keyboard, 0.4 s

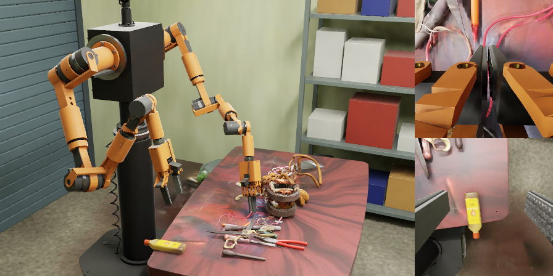R -107 713 1381, 23 97 -10, -39 0 -92, 73. L 178 905 1662, 7 91 -40, -71 33 62, 2. Camera 939, 0 34 94, 100 0 0

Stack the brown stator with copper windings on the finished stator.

L> r1 w1 e1 z14
